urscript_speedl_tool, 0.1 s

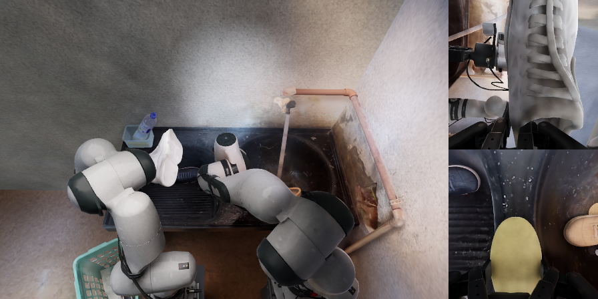R 0 1079 516, 0 100 0, 100 0 -1, 65. L -238 883 471, 95 -30 -12, -28 -95 16, 14. Camera 1102, -1 84 55, 100 1 0

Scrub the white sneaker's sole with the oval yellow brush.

speedl(in_tool([-0.001, -0.001, -0.004, 0.00, 0.00, 0.00]), a=5) # right
rq_move(184) # right
speedl(in_tool([0.000, 0.000, 0.000, 0.00, 0.00, 0.00]), a=5) # left
rq_move(255) # left
